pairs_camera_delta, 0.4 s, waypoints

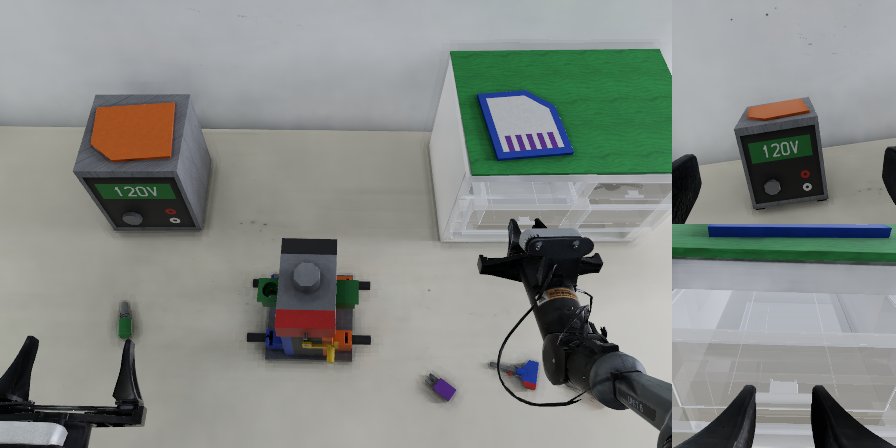R 279 6 793, -1 -69 73, 100 -1 1, 28. L -292 144 614, 0 -89 45, 99 6 11, 99. Camera 865, 0 -51 -86

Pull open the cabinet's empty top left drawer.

R: position x=-1 y=+25 z=-14 rotation rx=-0.1 ry=+0.0 rz=+0.0 grip=-28
